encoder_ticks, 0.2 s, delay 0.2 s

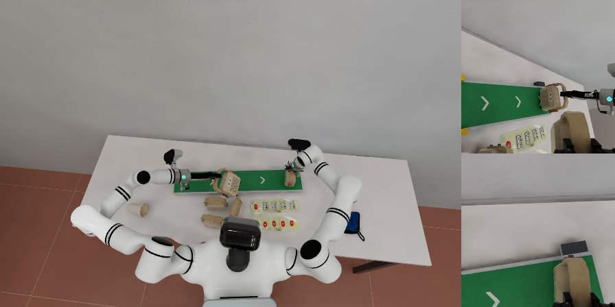R joints 61 73 -145 -62 81 58 40, 480 -279 159, 28 -3 -96, -13 -99 -1, 22. L joints -27 -56 116 101 -127 -42 -11, 358 89 344, 27 -78 -56, -16 -62 77, 22. Camera -120 2 1398, 49 2 -87, 1 -100 -2
2741,2875,401,1346,2973,2710,2500,22,1736,1411,3373,3196,600,1569,1923,22

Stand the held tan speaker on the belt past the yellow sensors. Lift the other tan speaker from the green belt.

2741,2882,399,1356,2972,2709,2496,0,1736,1411,3373,3196,600,1569,1922,0
